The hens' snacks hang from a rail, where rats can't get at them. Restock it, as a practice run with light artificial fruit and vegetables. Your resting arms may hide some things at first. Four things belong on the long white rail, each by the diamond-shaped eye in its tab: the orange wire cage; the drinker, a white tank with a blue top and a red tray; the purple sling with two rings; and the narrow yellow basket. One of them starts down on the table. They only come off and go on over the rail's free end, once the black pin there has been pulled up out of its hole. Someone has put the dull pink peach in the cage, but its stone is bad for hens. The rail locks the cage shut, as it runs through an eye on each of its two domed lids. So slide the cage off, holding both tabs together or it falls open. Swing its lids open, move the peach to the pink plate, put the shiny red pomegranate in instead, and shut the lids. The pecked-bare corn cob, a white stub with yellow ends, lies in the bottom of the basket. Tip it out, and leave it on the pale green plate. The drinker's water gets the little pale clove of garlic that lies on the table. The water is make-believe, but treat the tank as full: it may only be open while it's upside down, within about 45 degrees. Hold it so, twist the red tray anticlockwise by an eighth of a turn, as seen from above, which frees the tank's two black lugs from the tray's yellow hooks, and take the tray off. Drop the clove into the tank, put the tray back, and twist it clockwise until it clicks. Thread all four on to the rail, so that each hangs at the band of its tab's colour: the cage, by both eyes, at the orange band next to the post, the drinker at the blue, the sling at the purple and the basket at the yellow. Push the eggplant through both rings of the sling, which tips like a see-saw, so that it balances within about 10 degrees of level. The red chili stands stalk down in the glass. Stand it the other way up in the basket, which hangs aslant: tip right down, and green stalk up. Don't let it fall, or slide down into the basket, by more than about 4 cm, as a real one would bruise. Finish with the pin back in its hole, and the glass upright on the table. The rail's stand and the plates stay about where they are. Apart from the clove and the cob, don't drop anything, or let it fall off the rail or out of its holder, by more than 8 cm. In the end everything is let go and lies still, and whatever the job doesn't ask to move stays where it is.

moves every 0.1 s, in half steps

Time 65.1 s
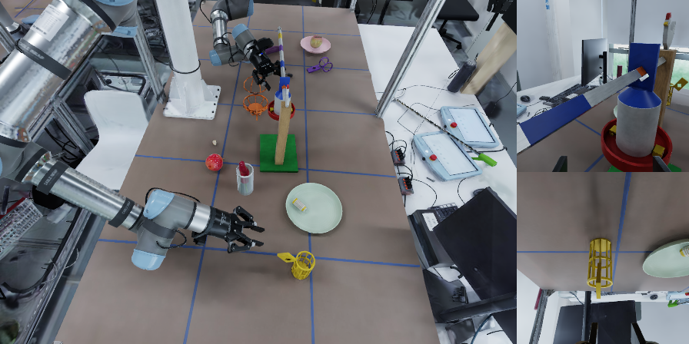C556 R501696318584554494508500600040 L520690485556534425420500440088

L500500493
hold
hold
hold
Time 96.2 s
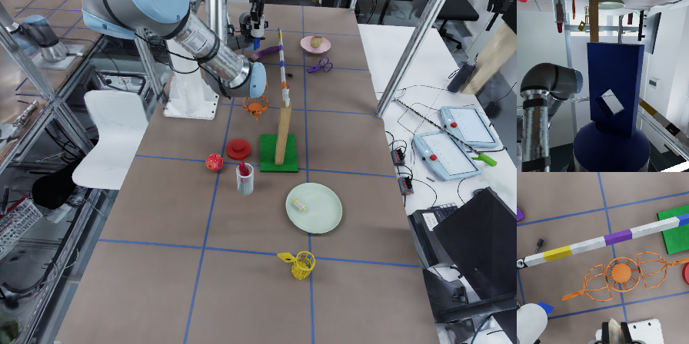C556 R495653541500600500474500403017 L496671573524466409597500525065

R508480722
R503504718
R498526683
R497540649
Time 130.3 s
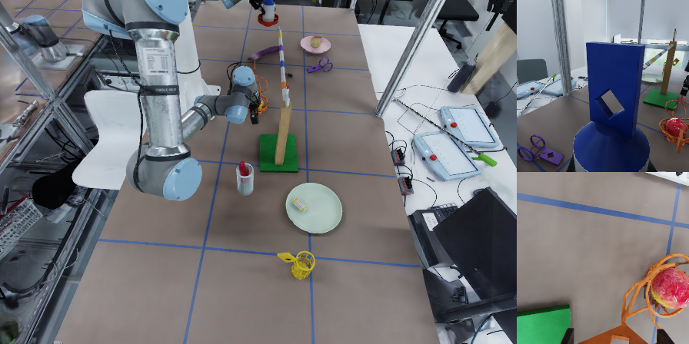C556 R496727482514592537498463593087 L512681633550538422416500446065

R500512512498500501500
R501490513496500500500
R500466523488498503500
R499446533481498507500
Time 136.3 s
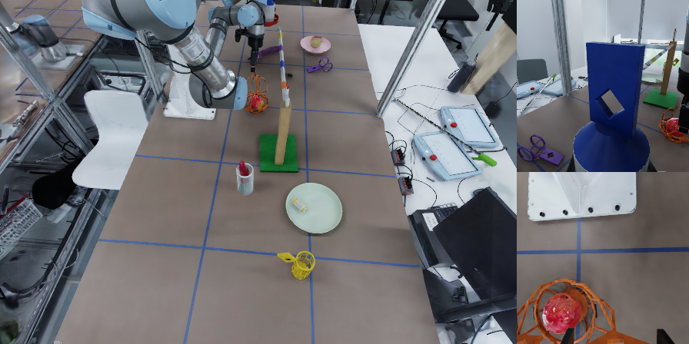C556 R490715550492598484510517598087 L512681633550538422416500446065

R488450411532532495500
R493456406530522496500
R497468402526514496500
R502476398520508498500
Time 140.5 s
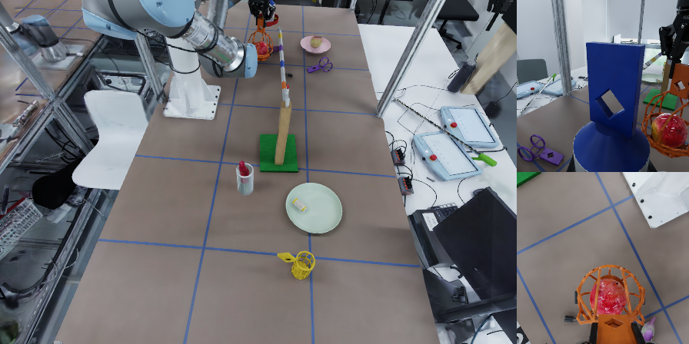C556 R501673583499600500411499545039 L512681633550538422416500446065

R640470586503382498490
R643478512502410499490
R611484459502442499490
R579488429502468499490
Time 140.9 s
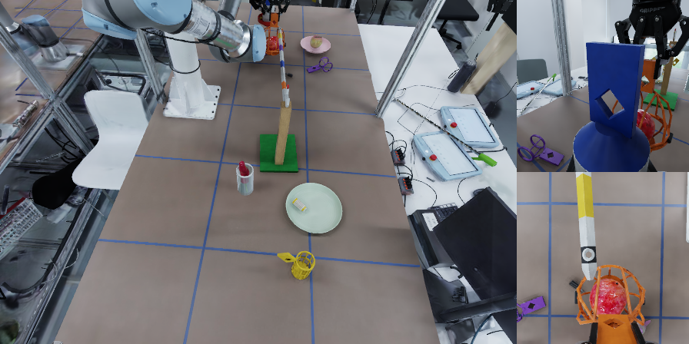C556 R516671589499600501400499507039 L512681633550538422416500446065

R547490442502484499490
R526496454500492500490
R514494473
R508496486
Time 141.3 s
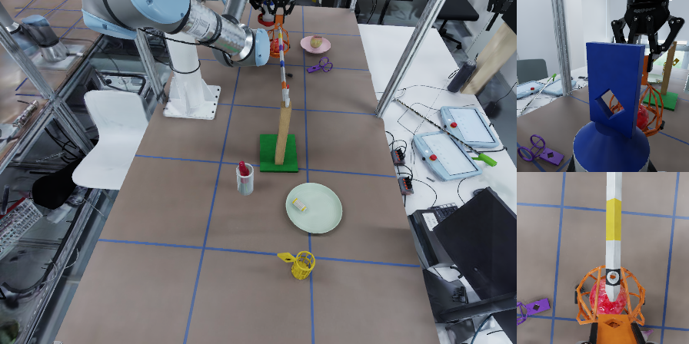C556 R521670583499600501400499500039 L512681633550538422416500446065

R505496492
R502496496
R503496498
hold
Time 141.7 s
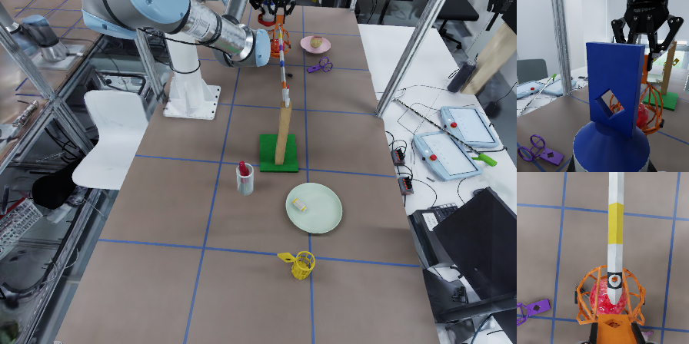C556 R521670582499600501400499499039 L512681633550538422416500446065

hold
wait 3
R498498492
R498496485
R498494473
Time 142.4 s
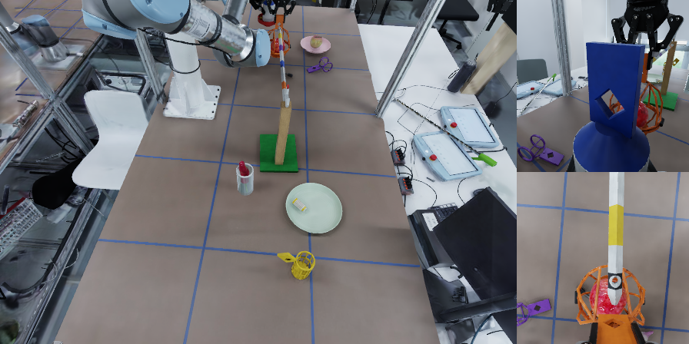C556 R522669581499600501400499499039 L512681633550538422416500446065

R499496463
R499498459
R499498456
R500500449
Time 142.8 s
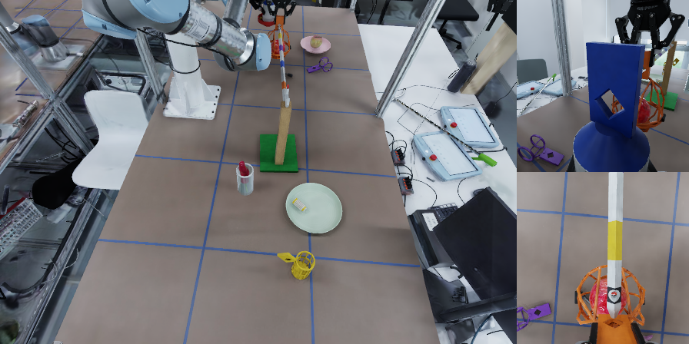C556 R521668577499600501400499499039 L512681633550538422416500446065

R500502442
R500502423
R500502404
R499502386
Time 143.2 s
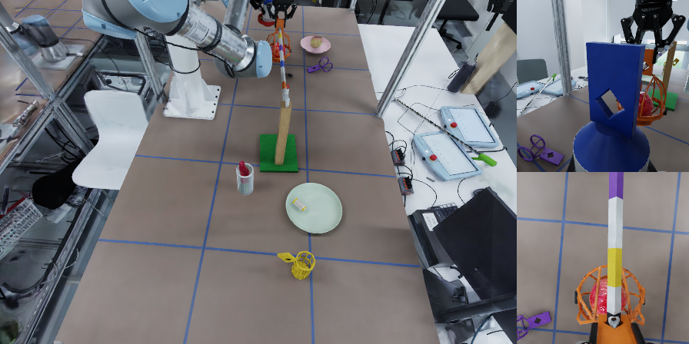C556 R521668568499600501400499499039 L512681633550538422416500446065

R501502373
R500502365
R500502360
R499502358
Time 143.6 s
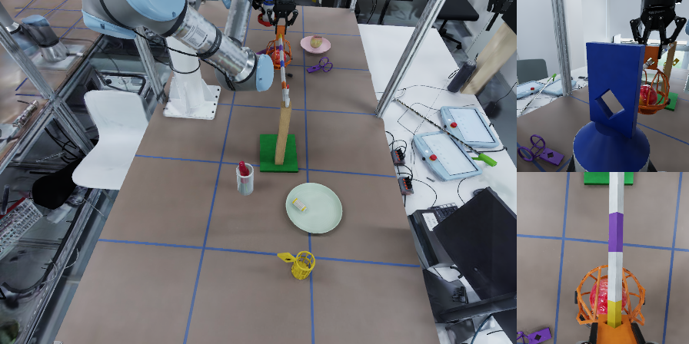C556 R522668553499600501400499499039 L512681633550538422416500446065

R499502358
R499502356
R499502356
R499500356
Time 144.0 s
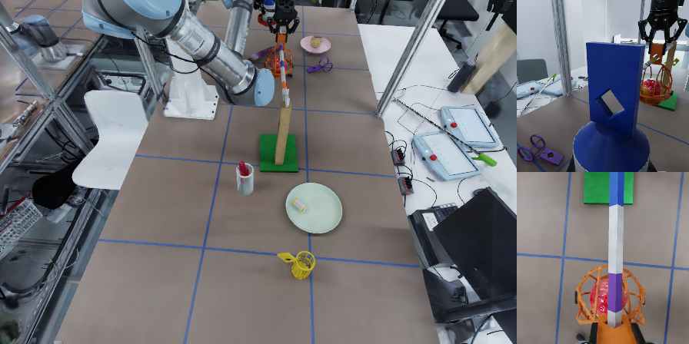C556 R522669536499600501400499499039 L512681633550538422416500446065

R499500356
R500500357
R499502358
R499502358
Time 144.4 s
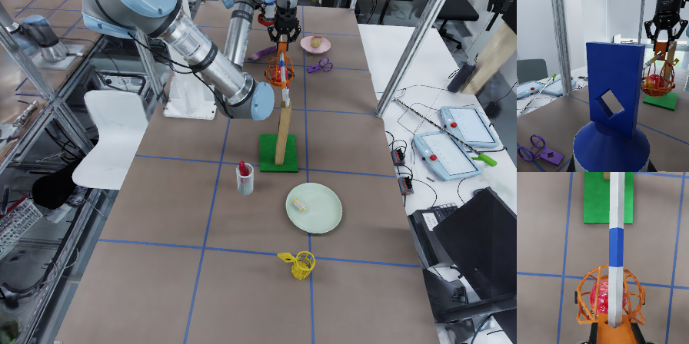C556 R522669518499600501400499499039 L512681633550538422416500446065

R499502358
R498500357
R499500356
R499500356
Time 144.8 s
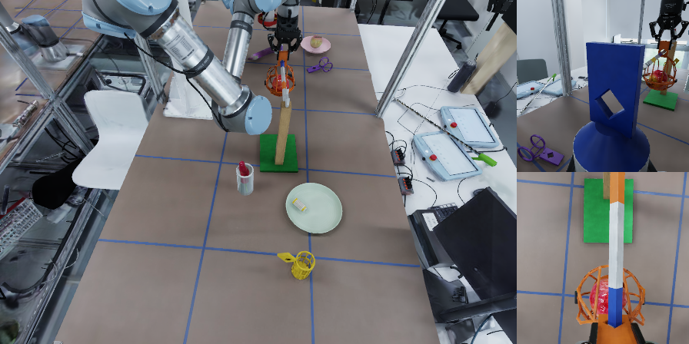C556 R522669501499600501400499499039 L512681633550538422416500446065

R500500357
R499500358
R499500358
R499502358
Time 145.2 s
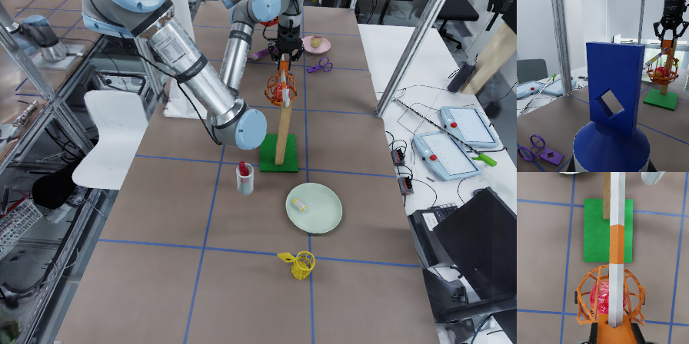C556 R522669486499600501400499499039 L512681633550538422416500446065

R499502358
R499502370
R499500382
R499502409
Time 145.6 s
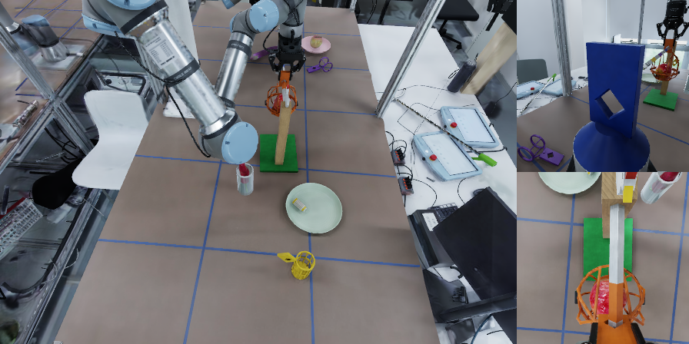C556 R522669470499600501400499499039 L512681633550538422416500446065

R499506433
R499506459
R500504477
R500502488500500500531
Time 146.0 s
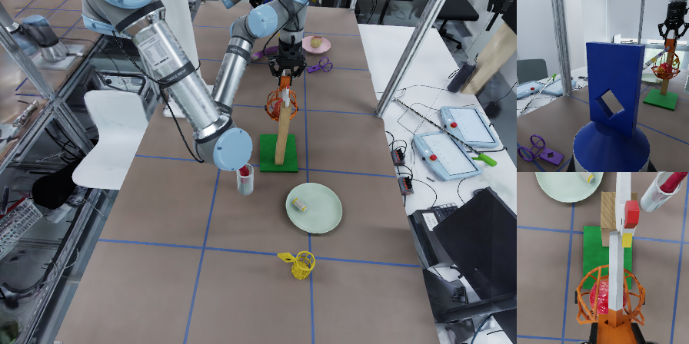C556 R522669462499600501400499499039 L512681633550538422416500446065

R500502493500500500531
R500502496500500500531
R500502496500500500531
R499502498500500500528
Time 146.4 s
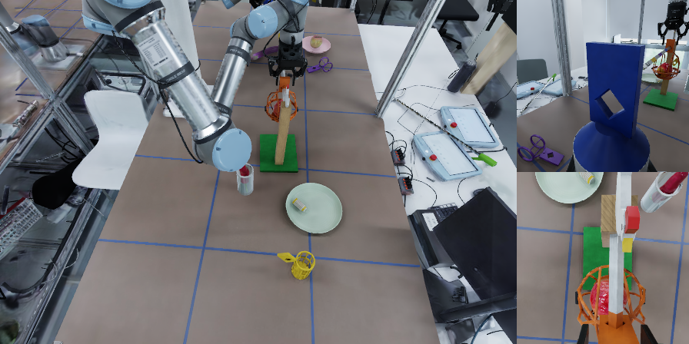C556 R522669462499600501400499499065 L512681633550538422416500446065

R500500500500500500510
hold
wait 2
R498472501
R498444501
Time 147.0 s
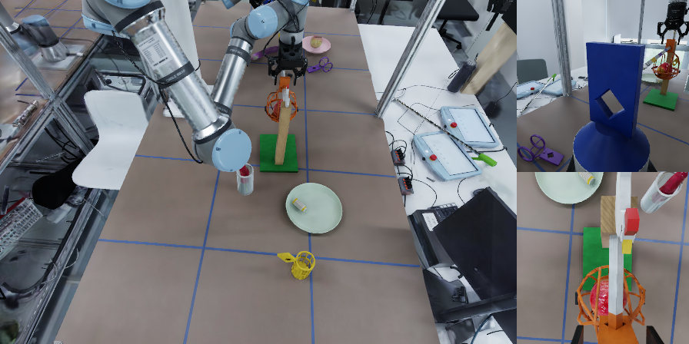C556 R522669461499600501400499500070 L512681633550538422416500446065

R470412481500500500475
R442392458500500500475
R402398419500500500475
R372410385
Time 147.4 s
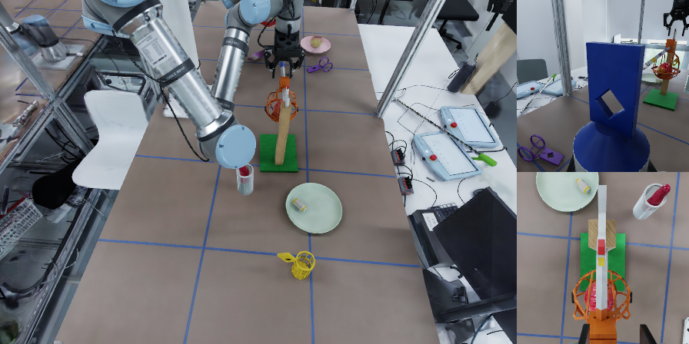C556 R516657457499600501400499499051 L512681633550538422416500446065

R374436345498514489488
R384458311498528480500
R411478287497544472500
R437492272497556464500
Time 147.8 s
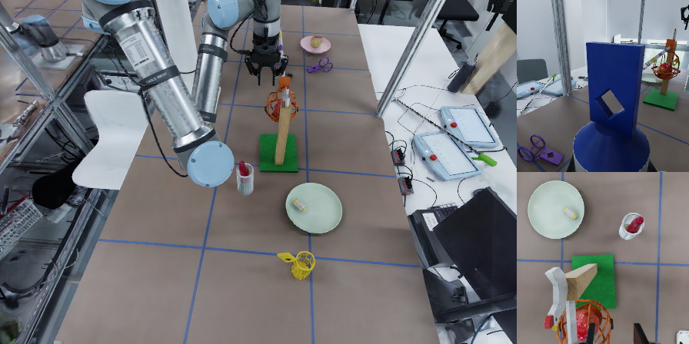C556 R502651435506600500401506509045 L512681633550538422416500446065

R455500266501564460500
R466506261504568456500
R471510258509570453500
R473512257512570451500
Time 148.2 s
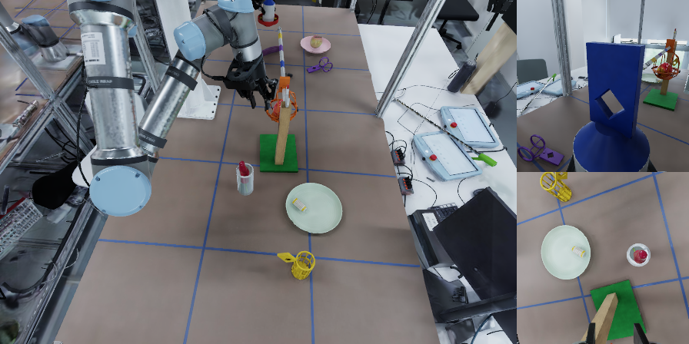C556 R499653406523597497409523536045 L512681633550538422416500446065

R478524259518570449500
R479536260521570450500
R488562267527570448500 L507506473
R493584271530568449500 L513512448
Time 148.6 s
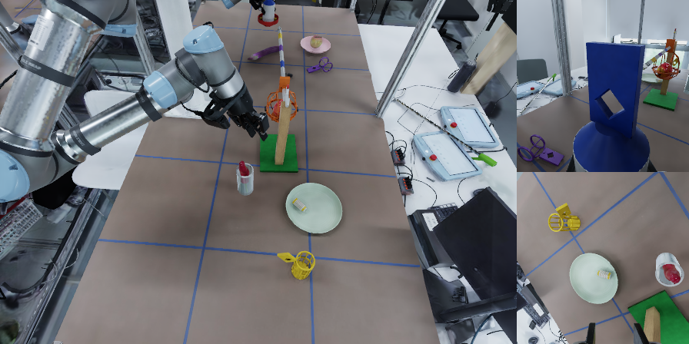C556 R498657378543590495430536562045 L512681632550538422416500446065

R500612283536568448500 L526522403
R506632293539566448500 L534528367
R510646303545564447500 L540534342
R514654310548562448500 L545538326
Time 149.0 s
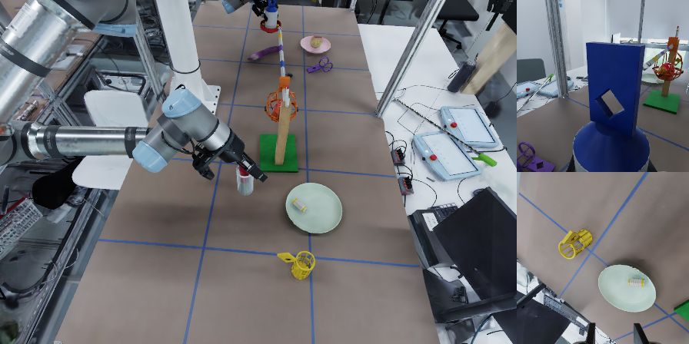C556 R500672352560580494459537584045 L516685618550539422416500446065

R516658313554560446500 L547540318
R518660316557558447500 L547540315497500499490
R517656324560554448500 L539536325
R520650332561550449500 L532528336
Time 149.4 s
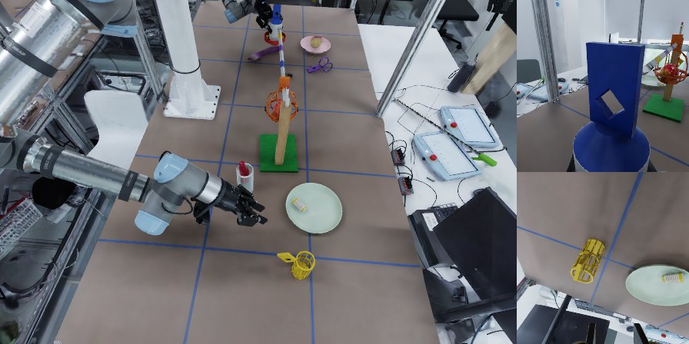C556 R502691330575566493489522597045 L521689596550538422416500446065

R516626360554540458500 L520518359
R512602385547532465500 L511510379
R508568425532520476500 L506506417
R505540455520512486500 L503504447
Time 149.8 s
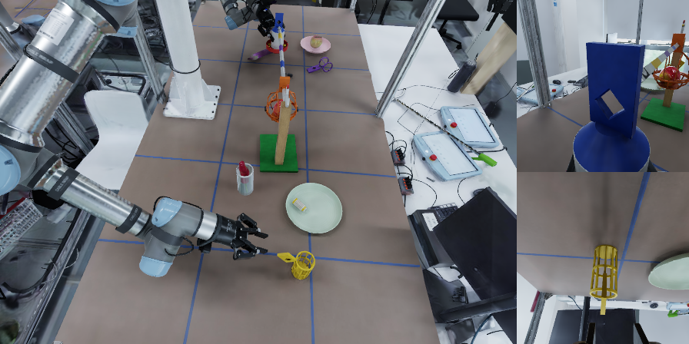C556 R504704315583555494505504600045 L523691581550537422416500446065

R503522477509506492500 L501502471
R503510489505502497500 L501502486
R501506495 L500502493
hold
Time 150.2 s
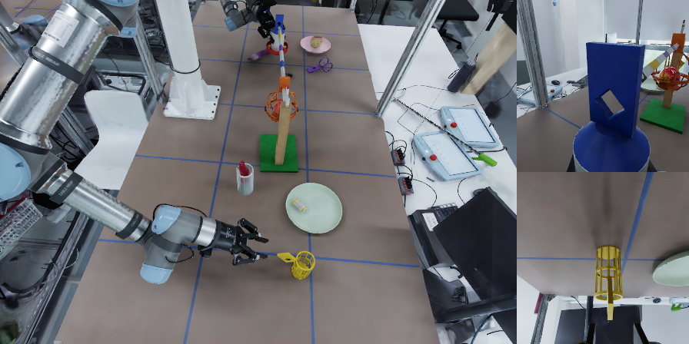C556 R504706313585553494507500600045 L523691579550537422416500446065

hold
hold
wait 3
L501498495502492499490
L502494485502486499490
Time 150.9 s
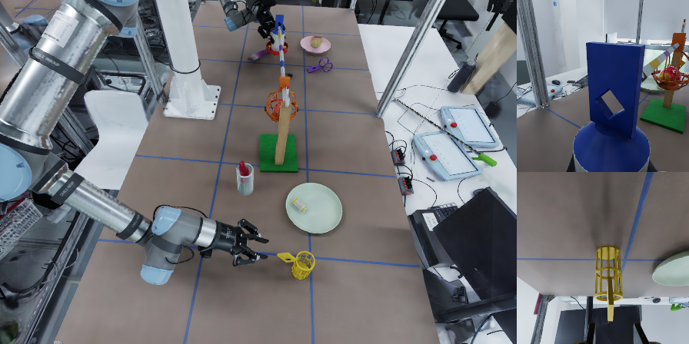C556 R504706313585553494507500600045 L523691578551538422416500445065

L502494473502484499490
L502494464502488499490
L501494455500492500490
L500496449
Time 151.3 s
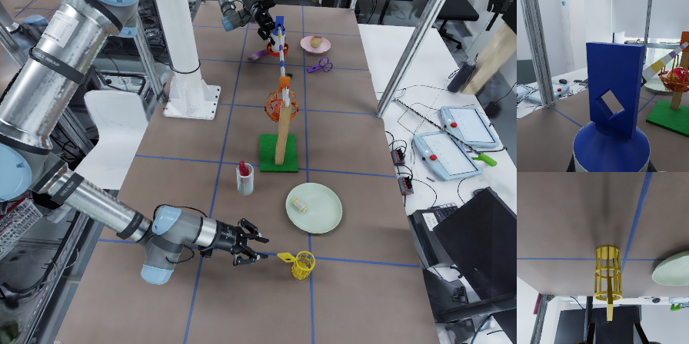C556 R505706313585553494507500600045 L524691575555538426419501441065

L500496434
L500496423
L500496400
L500498383
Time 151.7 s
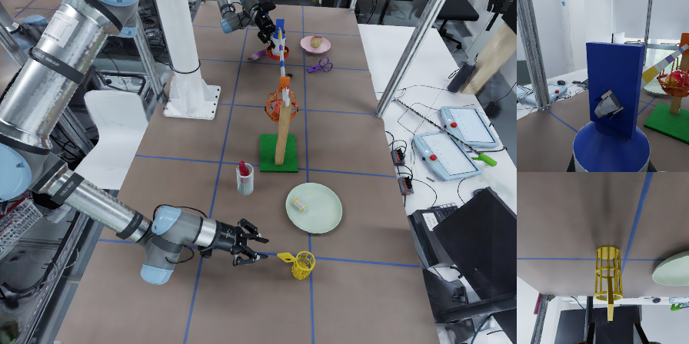C556 R504706313585553494507500600045 L524691566555538426420501440065

L500498369
L500498360
L501498355
L500498353
